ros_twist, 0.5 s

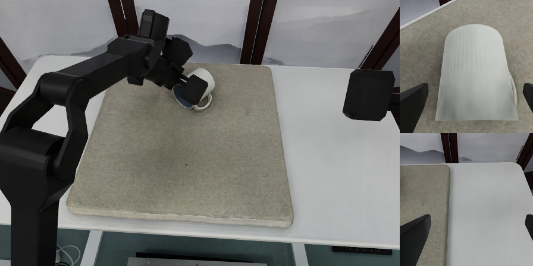R 354 -249 327, 79 -1 -62, -1 -100 1, 86. L 564 91 115, 52 -41 -75, -59 -80 3, 86. Camera 51 16 609, 58 4 -81, 9 -100 1

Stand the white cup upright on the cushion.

right_twist: {linear: {x: 0.000, y: 0.000, z: 0.000}, angular: {x: 0.00, y: 0.00, z: 0.00}}
right_gripper: {position: 0.086}
left_twist: {linear: {x: 0.023, y: -0.020, z: -0.063}, angular: {x: -0.01, y: -0.02, z: -0.02}}
left_gripper: {position: 0.086}
